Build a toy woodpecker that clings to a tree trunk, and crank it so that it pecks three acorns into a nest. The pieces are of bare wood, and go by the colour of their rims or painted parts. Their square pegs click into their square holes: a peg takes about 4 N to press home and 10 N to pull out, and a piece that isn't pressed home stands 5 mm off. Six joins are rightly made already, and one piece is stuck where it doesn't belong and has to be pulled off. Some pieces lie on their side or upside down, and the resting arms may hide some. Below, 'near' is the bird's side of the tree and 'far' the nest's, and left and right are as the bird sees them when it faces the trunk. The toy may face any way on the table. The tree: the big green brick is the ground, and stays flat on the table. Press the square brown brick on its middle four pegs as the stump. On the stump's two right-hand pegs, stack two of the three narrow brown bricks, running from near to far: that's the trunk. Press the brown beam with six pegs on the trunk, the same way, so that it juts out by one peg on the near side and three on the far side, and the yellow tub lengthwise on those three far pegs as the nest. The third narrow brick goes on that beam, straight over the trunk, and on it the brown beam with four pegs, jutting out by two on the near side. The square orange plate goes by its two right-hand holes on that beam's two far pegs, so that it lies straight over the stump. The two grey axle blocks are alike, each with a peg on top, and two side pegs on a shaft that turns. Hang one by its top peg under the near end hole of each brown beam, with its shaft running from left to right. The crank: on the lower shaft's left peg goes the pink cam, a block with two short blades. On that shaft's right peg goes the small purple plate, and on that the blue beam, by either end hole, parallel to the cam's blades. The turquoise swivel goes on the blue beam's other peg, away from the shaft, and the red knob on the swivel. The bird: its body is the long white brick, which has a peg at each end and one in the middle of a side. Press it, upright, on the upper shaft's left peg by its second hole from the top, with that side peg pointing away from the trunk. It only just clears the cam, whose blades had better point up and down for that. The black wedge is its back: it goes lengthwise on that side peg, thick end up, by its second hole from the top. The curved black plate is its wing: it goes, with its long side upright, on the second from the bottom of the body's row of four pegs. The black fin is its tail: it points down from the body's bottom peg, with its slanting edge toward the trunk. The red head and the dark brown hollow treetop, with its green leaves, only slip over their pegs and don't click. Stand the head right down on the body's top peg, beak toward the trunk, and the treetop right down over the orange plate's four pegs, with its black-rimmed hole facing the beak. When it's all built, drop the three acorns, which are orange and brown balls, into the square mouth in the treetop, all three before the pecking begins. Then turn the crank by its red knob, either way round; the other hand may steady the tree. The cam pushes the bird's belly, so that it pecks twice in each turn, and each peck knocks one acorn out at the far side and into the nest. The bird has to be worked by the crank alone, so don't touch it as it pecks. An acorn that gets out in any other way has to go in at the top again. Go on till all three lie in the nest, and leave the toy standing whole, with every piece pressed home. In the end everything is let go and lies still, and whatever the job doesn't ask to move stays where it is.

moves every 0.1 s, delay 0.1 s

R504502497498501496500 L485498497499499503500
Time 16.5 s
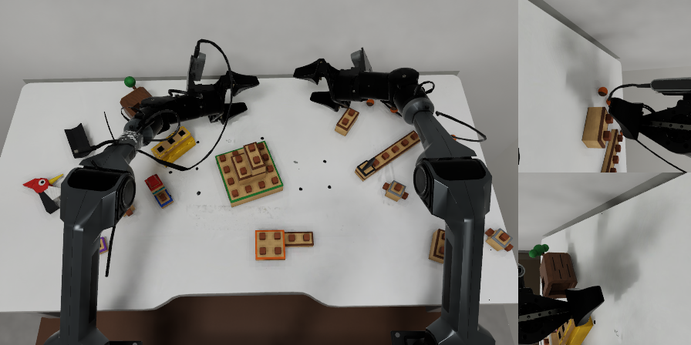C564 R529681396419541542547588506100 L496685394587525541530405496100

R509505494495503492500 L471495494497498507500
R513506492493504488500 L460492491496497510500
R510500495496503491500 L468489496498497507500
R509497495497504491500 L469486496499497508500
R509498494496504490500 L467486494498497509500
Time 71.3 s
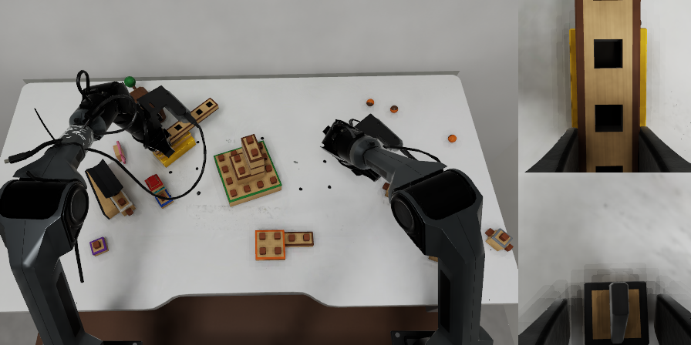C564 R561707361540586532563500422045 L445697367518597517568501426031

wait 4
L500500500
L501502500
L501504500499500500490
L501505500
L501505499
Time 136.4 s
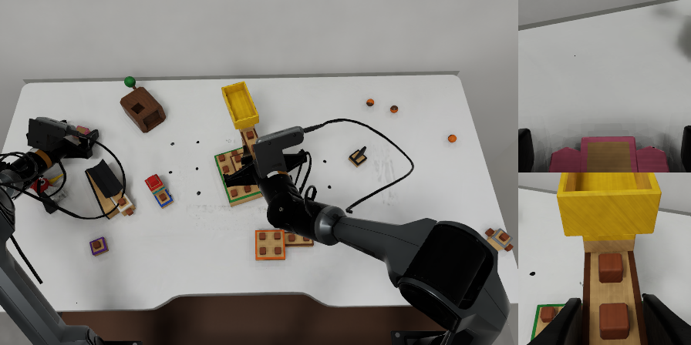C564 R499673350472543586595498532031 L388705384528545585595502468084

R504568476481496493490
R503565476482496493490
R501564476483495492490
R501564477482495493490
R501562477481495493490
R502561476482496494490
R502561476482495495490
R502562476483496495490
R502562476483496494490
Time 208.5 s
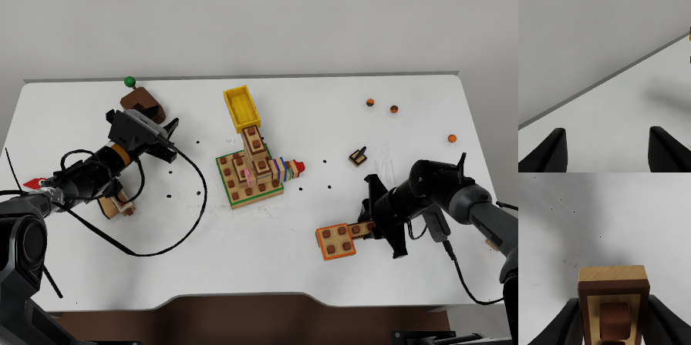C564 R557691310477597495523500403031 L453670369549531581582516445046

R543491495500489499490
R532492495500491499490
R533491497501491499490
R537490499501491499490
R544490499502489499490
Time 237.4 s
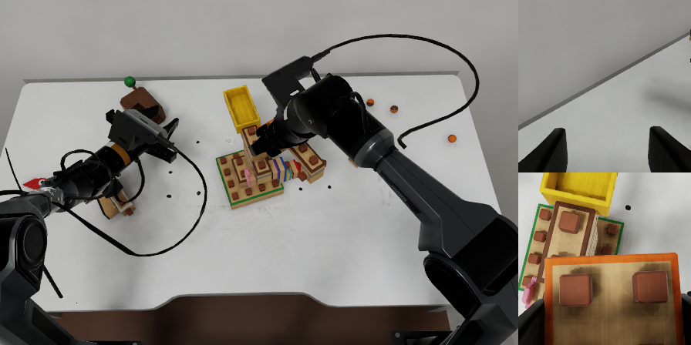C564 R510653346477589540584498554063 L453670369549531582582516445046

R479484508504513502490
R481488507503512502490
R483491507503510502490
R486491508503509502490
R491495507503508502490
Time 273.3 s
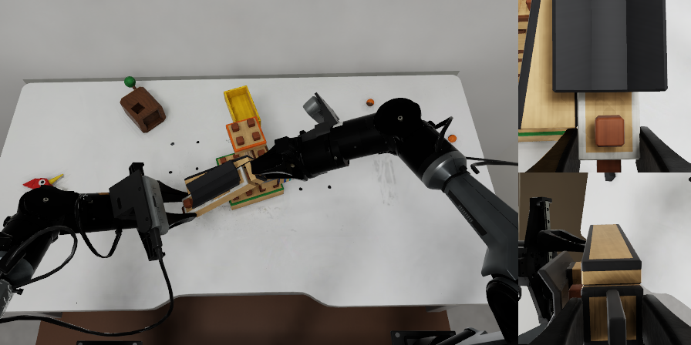C564 R502639319412548500547586522030 L473656311574561528530506405031

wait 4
R497502496499499500490 L505492502500499496490
R494504493499497500490 L510485503500498492490
R492505489498496499490 L512481503500498490490
R490505486497496498490 L513478504500498488490
R491506487498494499490 L511479504500498490490
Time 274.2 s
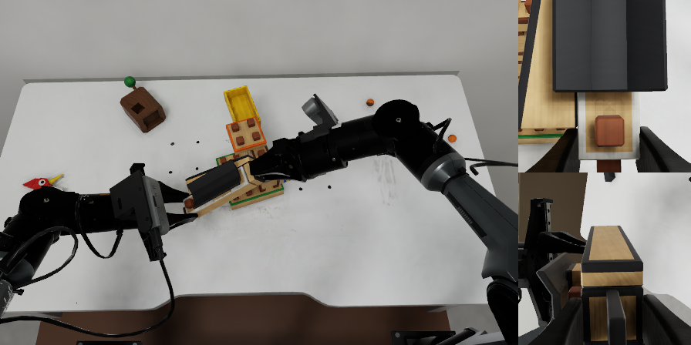C564 R501639319412548501547586522030 L474656310575560528531505405031

R492506489499492500490 L510480503501499491490
R493507489497493501490 L510481503500499492490
R493507489495495502490 L510481503500499492490
R493508488497495502490 L510481503500499492490
R492507487500495502490 L509481503500499492490
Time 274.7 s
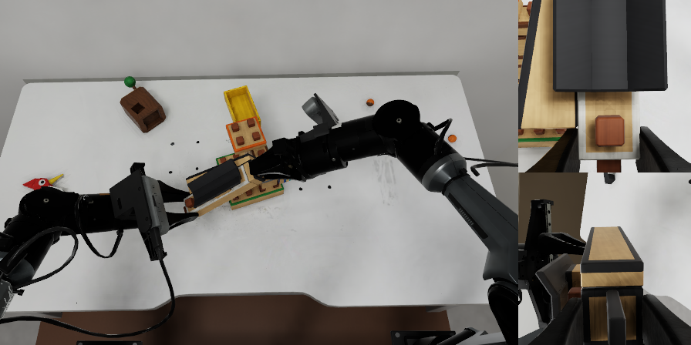C564 R501639319412548502547586522030 L474655311576559528531505405031

R492507488499494500490 L509481503500499492490
R492507489497494499490 L510481503500499492490
R495505492497495499490 L506487502500499494490
R497503495498496499490 L502492501500500497490
R499502497498497499490 L500495501500500498490
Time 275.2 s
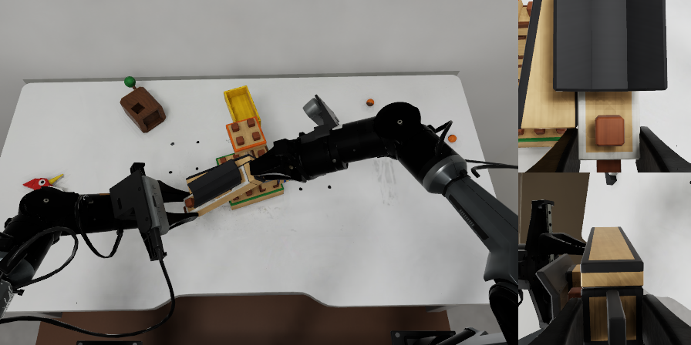C564 R502639319412547502546586522030 L474655311576559528531506405031

R500501498499497500490 L498497500500500499490
R501501500 L497499500500500500490
R503501501499498500490 L495502500500500502490
R503500501 L494504500
R504499503500499500490 L493505499500500503490
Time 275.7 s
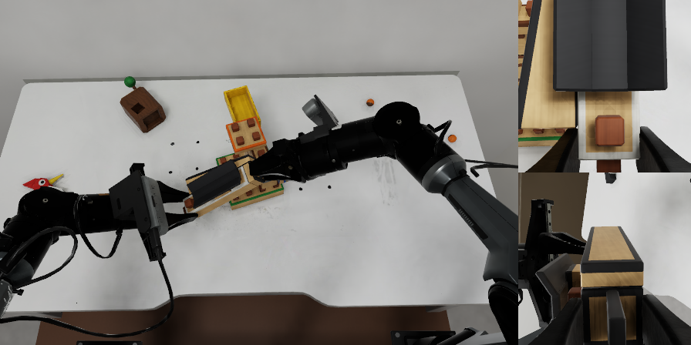C564 R501639319412547501547586521030 L474655310576559528530505405031

R503499503 L495504500500500503490
R501500503 L497503501
R501500503 L497503501
R502500503 L496503501
R502500503 L496503502
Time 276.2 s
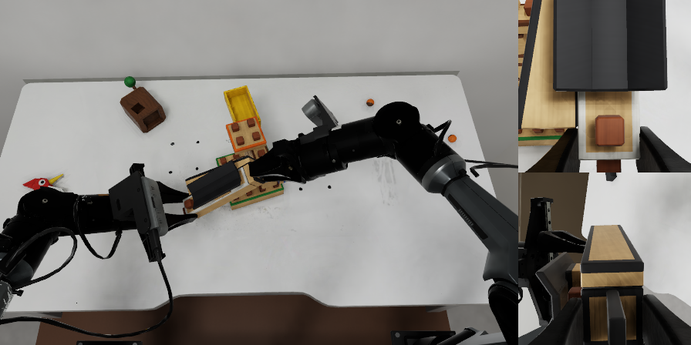C564 R501639318412547501546586521030 L474655310576559527530505405031

R502500502 L496504502
R502500503 L496504502
R502500503 L496503502
R502500503 L496503502
R502499503 L497502502
R502498504 L497502502
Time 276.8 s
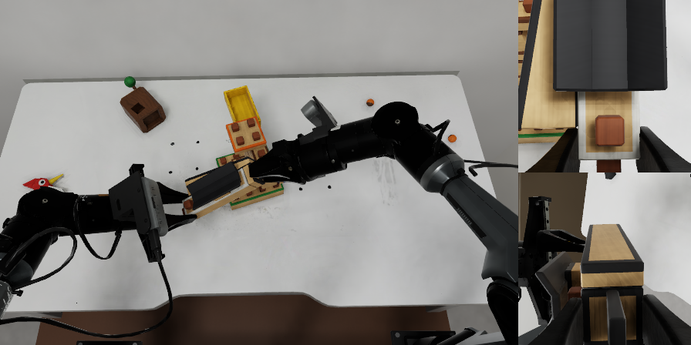C564 R501640318412548500547586521030 L473656310575560527530505405031

R502498503 L498502502
R502498503 L498502501
R502498502 L499502501
R502498502 L499502501
R502498502501500500516 L499502500
R502499502501500500516 L499502500
R502499502501501500513 L499502500
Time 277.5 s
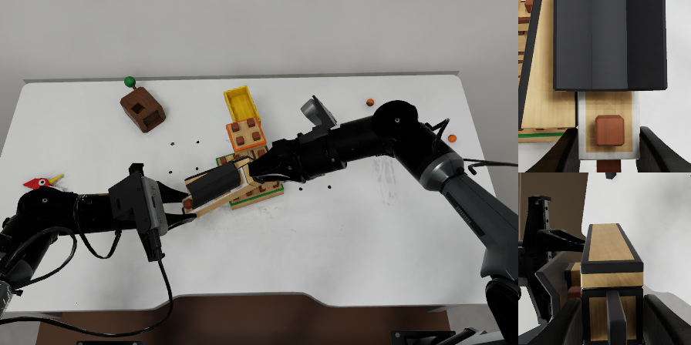C564 R502640319412547501546586522038 L473656310574561527530506405031

R497500496
R496500494 L501498502
R496500495 L501498502
R509495495 L507491489503501498490
R521489496499500499500 L512484477507504498490
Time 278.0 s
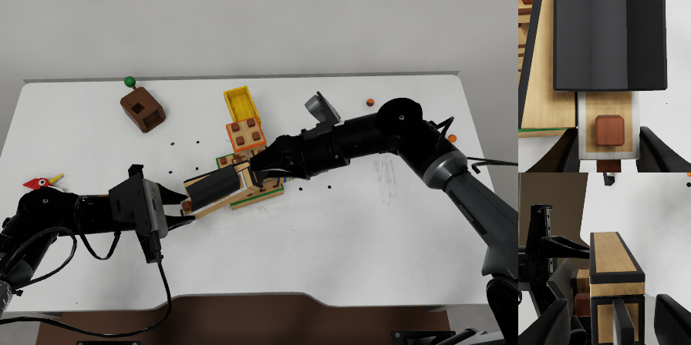C564 R503639320412547502547586522044 L473657310574562527529507405031

R531485495 L515479466510507498490
R527488495 L514482471508506498490
R526498500503499494494 L512482470509506497490
R526507506506500490494 L511480467511506497490
R528512510508500488500 L511479465512507497490
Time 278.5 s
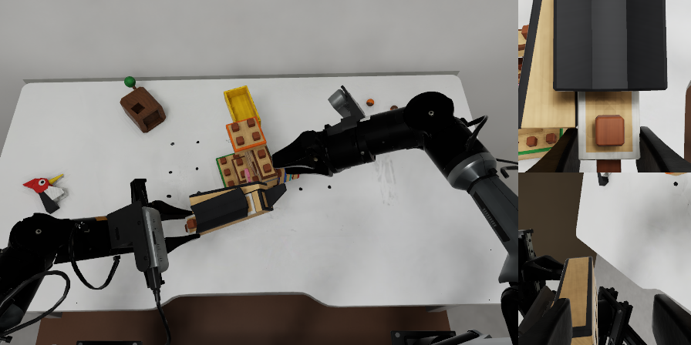C564 R511636320413549503548585522042 L476651300576558529523518404031

R525518513509500487484 L511477463514508497490
R522523514510500486485 L510475462515509497490
R516522513509500487492 L508478467513507497490
R514527517511502486487 L507477468509505494490
R514532520512503484487 L507476467505504492490
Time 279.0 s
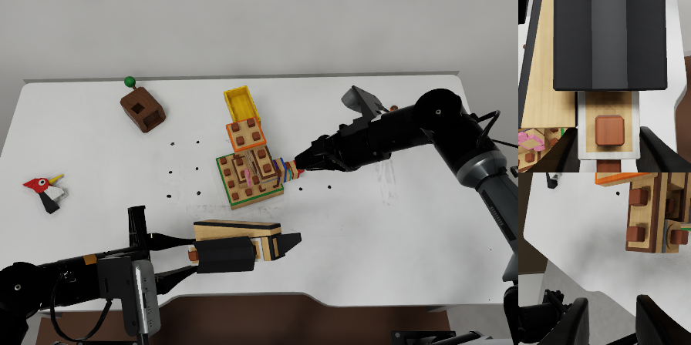C564 R521643325424564510564570532021 L481641285582548532513538409031

R510527516509502487494 L505482476502502493490
R508531515509502486488 L505483480494499490490
R508536516510502484488 L504484484488495488490
R506544519512503482500 L504482487483493485490
R505547520512503481500 L504480491481492485490
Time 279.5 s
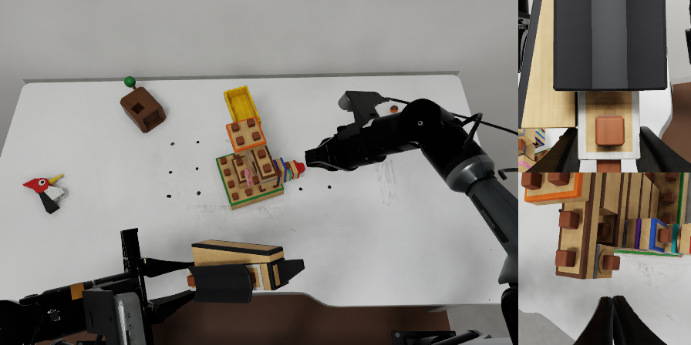C564 R525654331439575523577550540000 L482634275587539531517535408031

R503534514508503487500 L502485497486494489490
R500530511507503489500 L501490503486493491490
R497528509506502490500 L501491507487493492490
R496526508505502491500 L501493507488494493490
R493521505504502492500 L501494509487493494490
